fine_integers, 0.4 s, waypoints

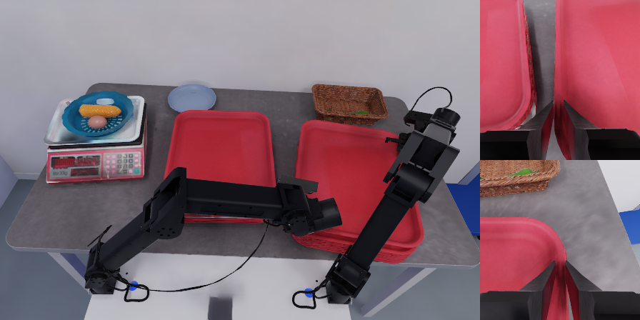R 433 -572 120, 61 -12 -78, -19 -98 0, 13. L 196 -191 123, 73 -14 -67, -18 -98 1, 12. Camera -273 -23 840, 65 -1 -76, 3 -100 4
43317,-57213,12028,28952,-2706,10111,1315,19634,-19069,12291,27900,-2398,12300,1164

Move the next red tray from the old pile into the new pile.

43652,-57838,9014,28918,-2354,10415,0,19715,-19873,9008,27898,-2278,12700,0
